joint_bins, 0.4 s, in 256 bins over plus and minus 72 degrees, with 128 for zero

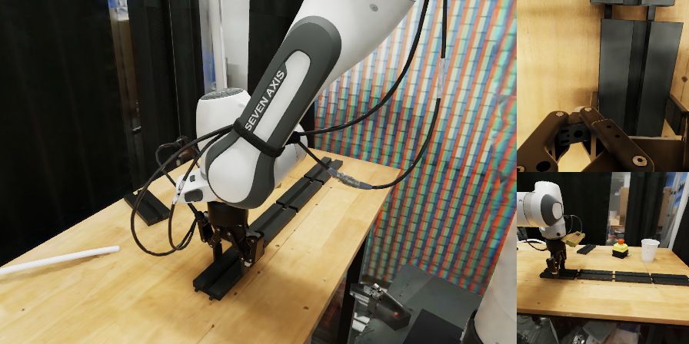R joints 4 9 6 -144 -2 152 -85, 453 85 14, -2 1 -100, -99 -13 2, 64. Camera 66 455 508, 57 -67 -47, -76 -65 0

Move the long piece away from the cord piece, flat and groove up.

127 121 129 128 131 122 126 128
